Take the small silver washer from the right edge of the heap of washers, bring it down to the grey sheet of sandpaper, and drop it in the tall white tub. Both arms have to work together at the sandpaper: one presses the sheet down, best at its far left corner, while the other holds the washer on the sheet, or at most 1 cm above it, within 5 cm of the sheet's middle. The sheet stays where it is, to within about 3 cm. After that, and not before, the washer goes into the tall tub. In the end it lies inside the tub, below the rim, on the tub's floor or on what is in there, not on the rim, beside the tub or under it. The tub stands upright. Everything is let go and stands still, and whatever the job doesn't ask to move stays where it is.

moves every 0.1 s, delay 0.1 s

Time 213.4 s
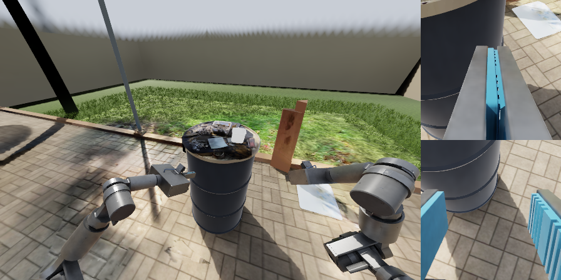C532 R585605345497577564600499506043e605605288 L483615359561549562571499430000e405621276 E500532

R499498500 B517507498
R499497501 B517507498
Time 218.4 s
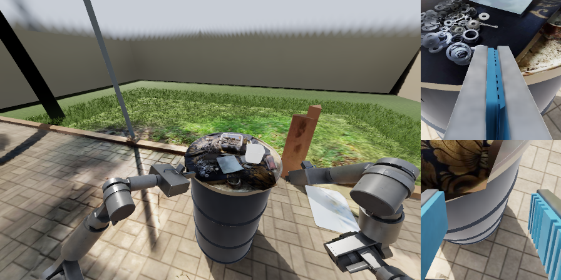C532 R585605345497577564600499506043e605605288 L483615359561549562571499430000e405621276 E500532

R500497500 B517507499
R499497501 B517507499
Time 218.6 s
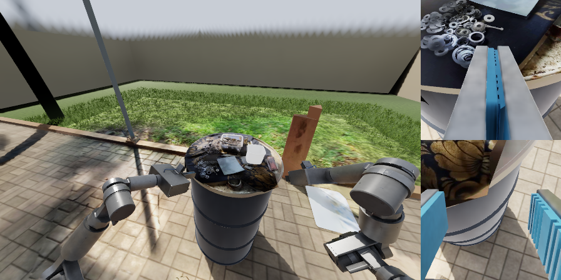C532 R585605345497577564600499506043e605605288 L483615359561549562571499430000e405621276 E500532

R499498501 B517506498
R500498501 B516506498
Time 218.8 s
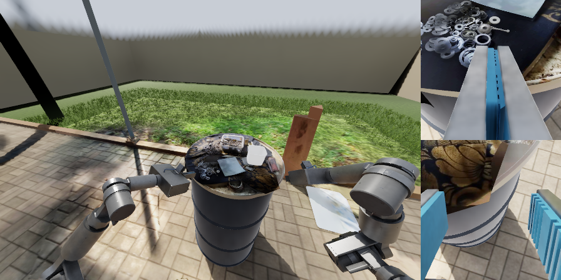C532 R585605345497577564600499506043e605605288 L483615359561549562571499430000e405621276 E500532

R500497501 B516507498
R499497501 B516507498
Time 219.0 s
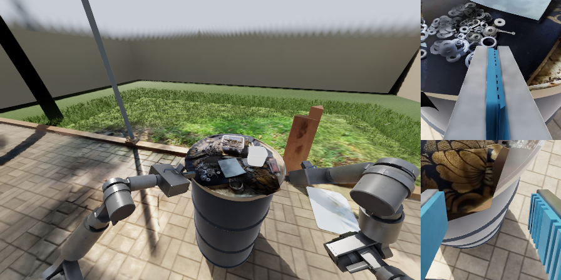C532 R585605345497577564600499506043e605605288 L483615359561549562571499430000e405621276 E500532

R499498501 B517507499
R500498501 B517507499
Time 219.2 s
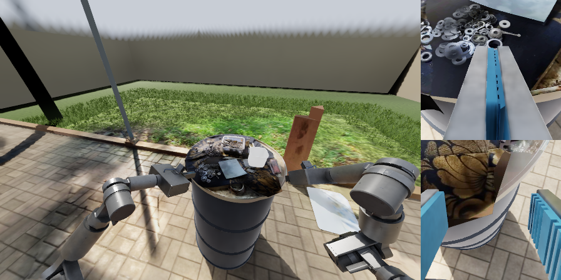C532 R585605345497577564600499506043e605605288 L483615359561549562571499430000e405621276 E500532

R500497500 B517507499
R499497501 B517507498
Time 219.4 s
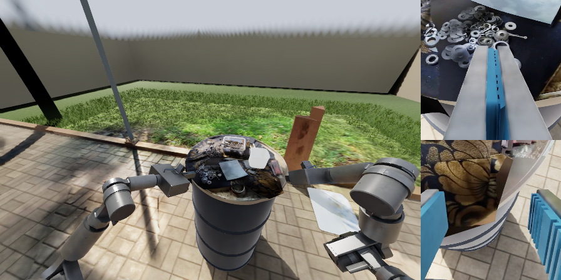C532 R584605345497577564600499506043e605605288 L483615359561549562571499430000e405621276 E500532

R499498501 B517507498
R500497501 B517507498
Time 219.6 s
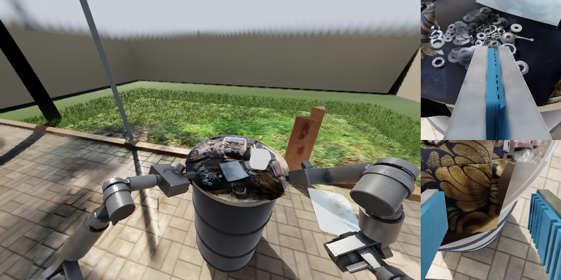C532 R585605345497577564600499506043e605605288 L483615359561549562571499430000e405621276 E500532

R500497501 B517507498
R499498501 B517507499
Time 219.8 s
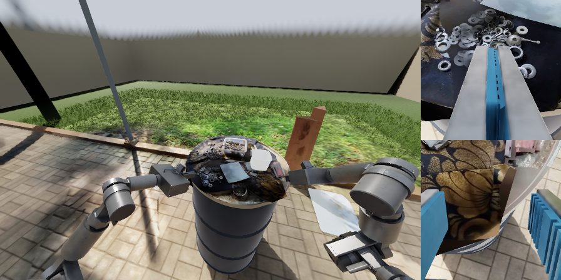C532 R585605345497577564600499506043e605605288 L483615359561549562571499430000e405621276 E500532

R499498501 B517507499
R500497501 B517507498
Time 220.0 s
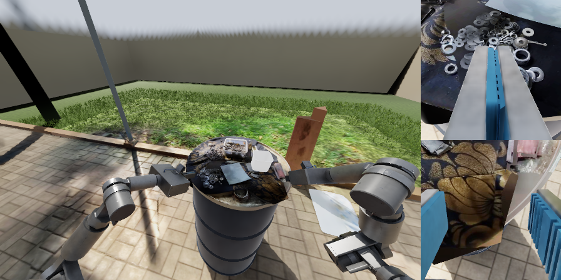C532 R584605345497577564600499506043e605605288 L483615359561549562571499430000e405621276 E500532

R500497500 B517507498
R500497500 B517507498
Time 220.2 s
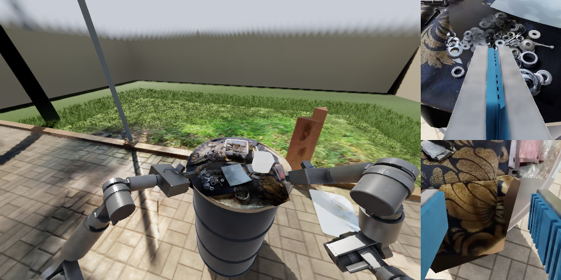C532 R584605345497577564600499506043e605605288 L483615359561549562571499430000e405621276 E500532

R499497501 B517507498
R499498501 B517506498
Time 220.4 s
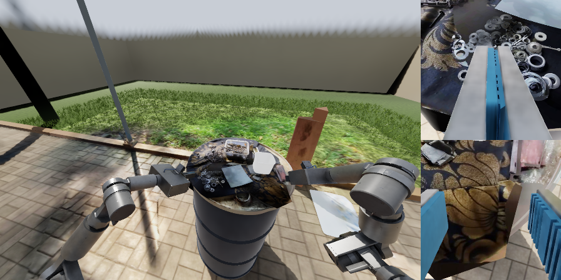C532 R585605345497577564600499506043e605605288 L483615359561549562571499430000e405621276 E500532

R500498501 B516506499
R500497501 B516507499
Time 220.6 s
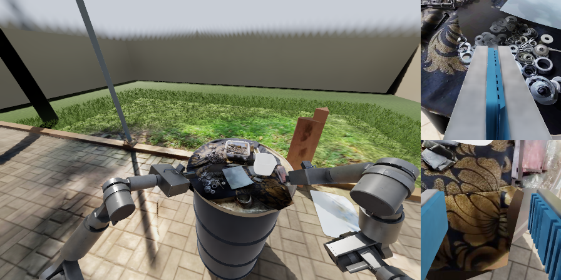C532 R585605345497577564600499506043e605605288 L483615359561549562571499430000e405621276 E500532

R499497501 B516507498
R499498501 B517507498
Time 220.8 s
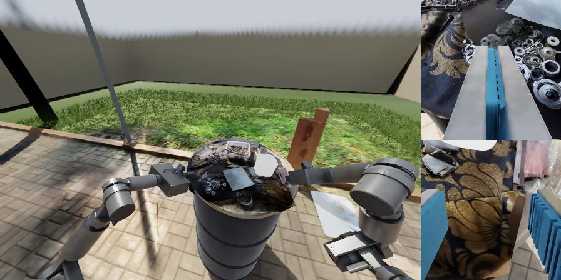C532 R585605345497577564600499506043e605605288 L483615359561549562571499430000e405621277 E500532

R500498501 B517507498
R500497501 B517507499
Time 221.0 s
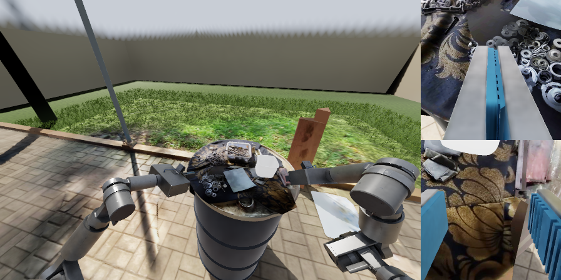C532 R585605345497577564600499506043e605605288 L483615359561549562571499430000e405621276 E500532

R499497500 B517507499
R499498500 B517507498
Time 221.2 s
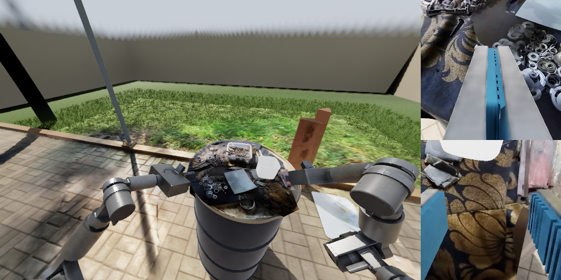C532 R585605345497577564600499506043e605605288 L483615359561549562571499430000e405621276 E500532

R500498501 B517507498
R500497501 B517507498
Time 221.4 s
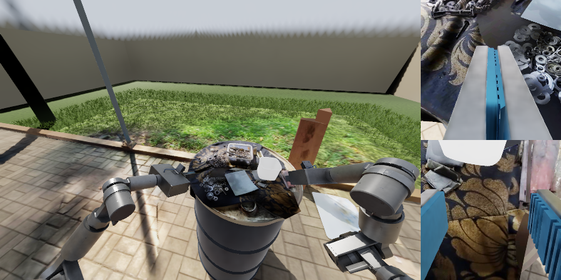C532 R585605345497577564600499506043e605605288 L483615359561549562571499430000e405621276 E500532

R499497501 B517507498
R499498501 B517507499
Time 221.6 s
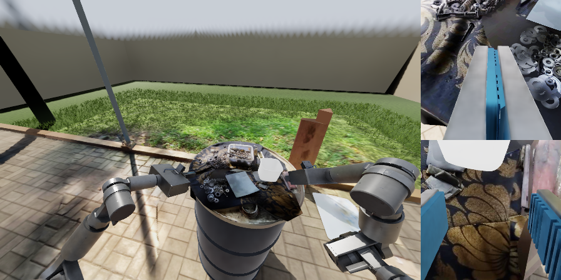C532 R585605345497577564600499506043e605605288 L483615359561549562571499430000e405621276 E500532

R500498501 B512505499
R500497501 B507503499
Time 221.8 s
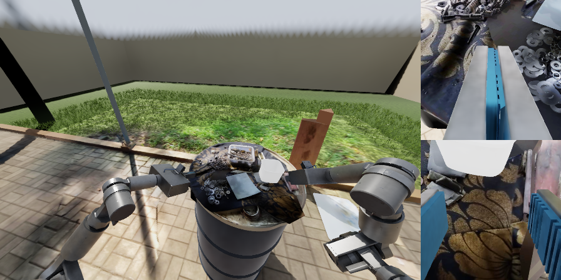C532 R585605345497577564600499506043e605605288 L483615359561549562571499430000e405621276 E500532

R499497501
R499497501
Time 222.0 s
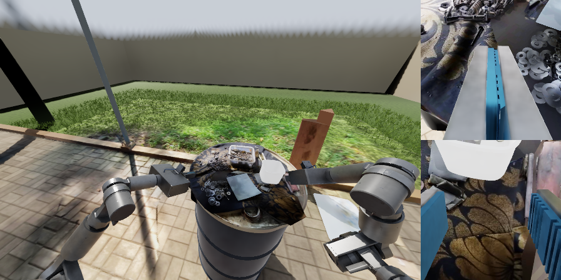C532 R584605345497577564600499506043e605605288 L483615359561549562571499430000e405621276 E500532

R500498500
R485500502499498500500
R471503505497495500500
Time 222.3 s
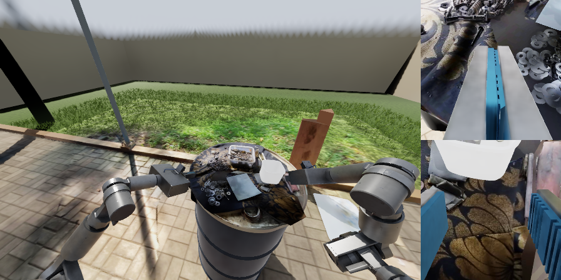C532 R583605345497578563600499506043e605605289 L483615359561549562571499430000e405621276 E500532

R457505506496494500500
R448506507496494500500
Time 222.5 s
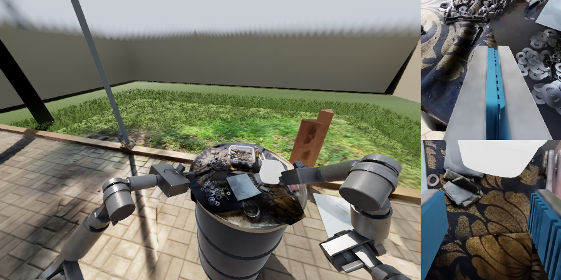C532 R576607346495580560599499510043e601605290 L483615359561549562571499430000e405621276 E500532

R444507508496494500500
R443507508496495499500
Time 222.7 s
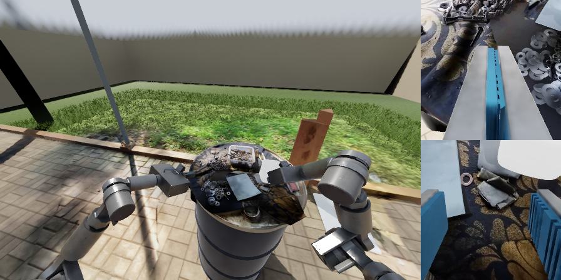C532 R565609347492582557599499515043e594603291 L483615359561549562571499430000e405621276 E500532

R442507508497494499500
R442507508497494500500
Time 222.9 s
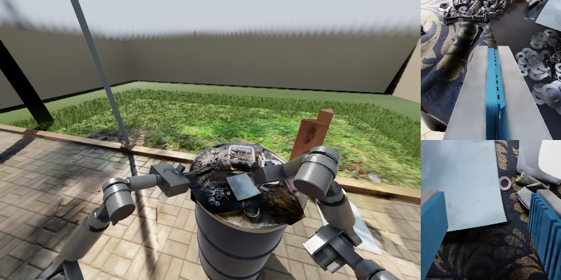C532 R552612349491584553598499519043e587602293 L483615359561549562571499430000e405621276 E500532

R443509508496495500500
R443511508496494500500
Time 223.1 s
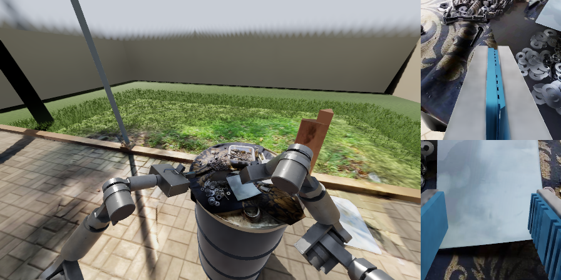C532 R540614351489586550597499523043e580599293 L483615359561549562571499430000e405621276 E500532

R455520506497494500500
R467529504497494500500
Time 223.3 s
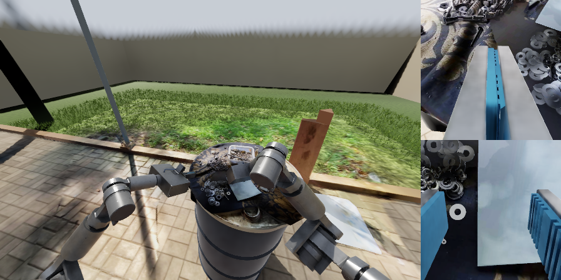C532 R529618353487587547596500527043e575598293 L483615359561549562571499430000e405621276 E500532

R482527502498497500500
R495521502
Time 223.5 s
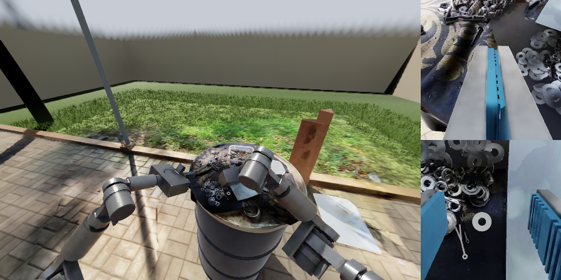C532 R523624353486588544595500530043e573599292 L483615359561549562571499430000e405621276 E500532

R498509501e507503500
Re506498503
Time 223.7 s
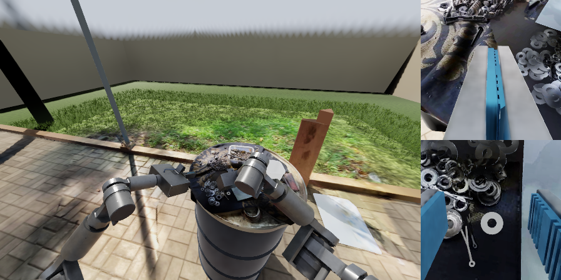C532 R522629353486589544595500531043e573601291 L483615359561549562571499430000e405621276 E500532

R500497501
R499497501
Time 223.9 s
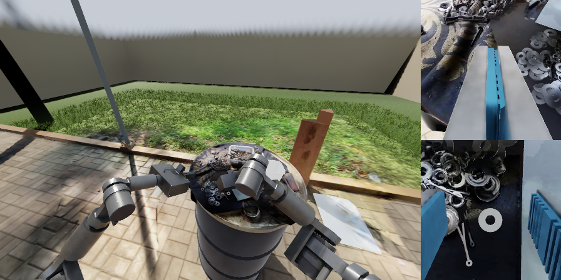C532 R522630353486589543595500531043e574601291 L483615359561549562571499430000e405621276 E500532

R499497501
R499497501
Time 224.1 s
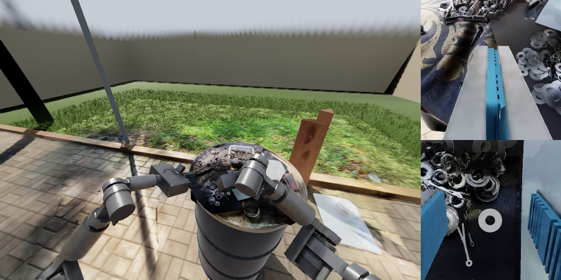C532 R522630353486589543595500531043e574601291 L483615359561549562571499430000e405621276 E500532

R498496501
R498497501
R499497501
R499497501
R499497501
R499496501
R499496501
R498497501
R499502501501500500462
R500506500501500500462
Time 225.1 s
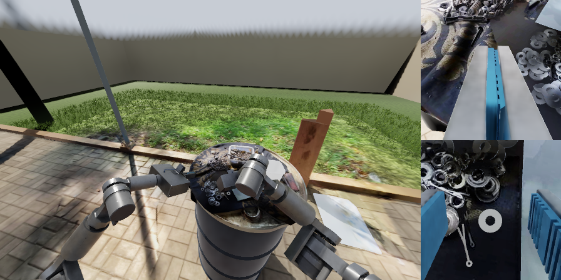C532 R522630353486589544595500531031e574601291 L483615359561549562571499430000e405621276 E500532

R500506500501500501487
R499505500
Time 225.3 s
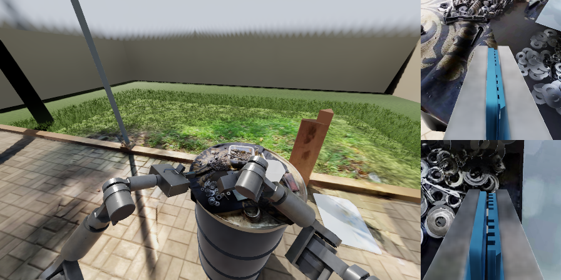C532 R522631353486589544595500531002e575602290 L483615359561549562571499430000e405621276 E500532

R499504501
R499504501e506498503
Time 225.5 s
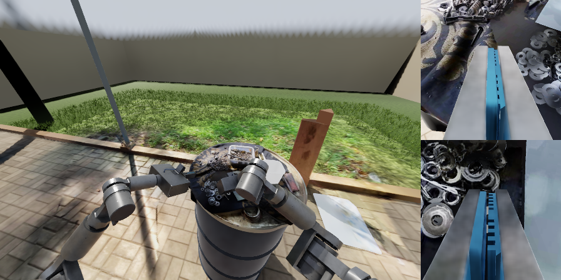C532 R522633353485589544595500531002e576603290 L483615359561549562571499430000e405621276 E500532

R499503501e507497504
R499502501
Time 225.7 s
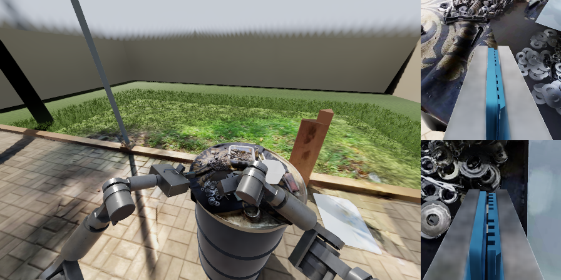C532 R522635352486589544595500531002e577603290 L483615359561549562571499430000e405621276 E500532

R499501501
R499500501
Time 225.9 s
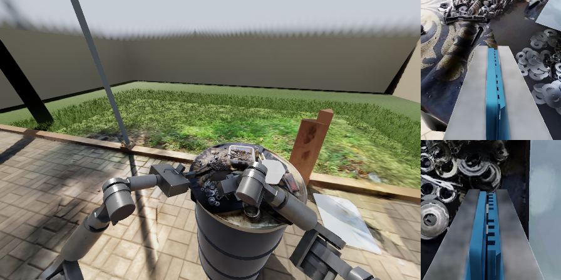C532 R522636352486589544595500531002e578603290 L483615359561549562571499430000e405621276 E500532

R501498501
R503497500
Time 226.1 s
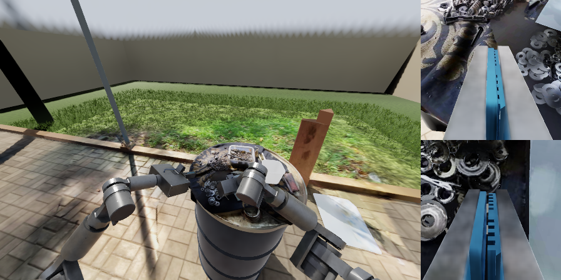C532 R523636353485588544595500531002e578604290 L483615359561549562571499430000e405621276 E500532

R503497499
R504497499
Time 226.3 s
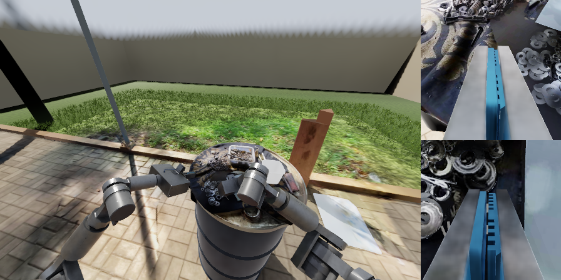C532 R523636352485588545595500531002e579604290 L483615359561549562571499430000e405621276 E500532

R502494500e505495505
R499490501e503492507
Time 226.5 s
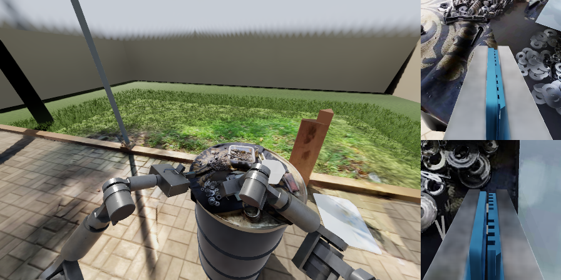C532 R524636352485588544595500531002e580604290 L483615359561549562571499430000e405621276 E500532

R498493504
R497498506
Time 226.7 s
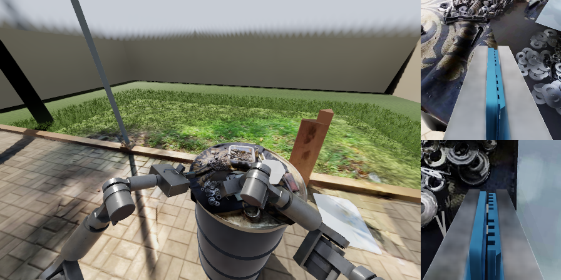C532 R524635352485589544595500531002e580603291 L483615359561549562571499430000e405621276 E500532

R497498504501500500520
R498497502501500500520
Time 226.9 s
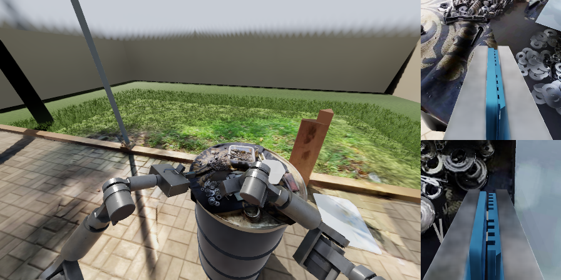C532 R524636353486589544595500530009e580603291 L483615359561549562571499430000e405621276 E500532

R499497502500500500505
R498497501
